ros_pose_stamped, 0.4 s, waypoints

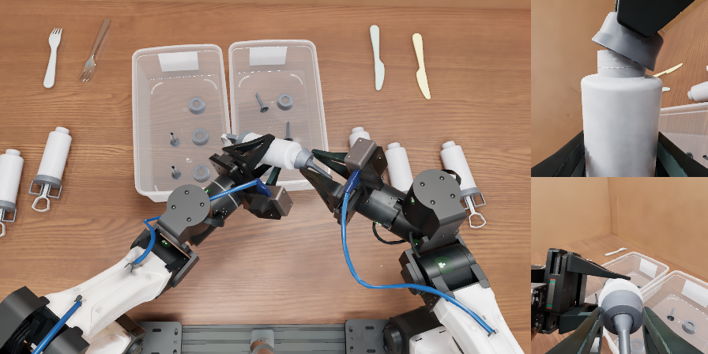R 255 -65 264, 57 80 -17, 81 -58 -1, 31. L 293 -7 223, 71 -70 -2, -43 -42 -80, 44. Camera 22 35 892, 32 -4 -95, -1 -100 4
right_pose: {position: {x: 0.2545, y: -0.0647, z: 0.2645}, orientation: {x: -0.681, y: -0.348, z: -0.571, w: 0.298}}
right_gripper: {position: 0.0314}
left_pose: {position: {x: 0.2928, y: -0.0069, z: 0.2232}, orientation: {x: -0.470, y: 0.537, z: -0.699, w: 0.050}}
left_gripper: {position: 0.0435}

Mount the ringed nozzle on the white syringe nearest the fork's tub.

right_pose: {position: {x: 0.2536, y: -0.0636, z: 0.2638}, orientation: {x: -0.679, y: -0.351, z: -0.570, w: 0.302}}
right_gripper: {position: 0.0242}
left_pose: {position: {x: 0.2925, y: -0.0071, z: 0.2242}, orientation: {x: -0.446, y: 0.566, z: -0.689, w: 0.074}}
left_gripper: {position: 0.0364}
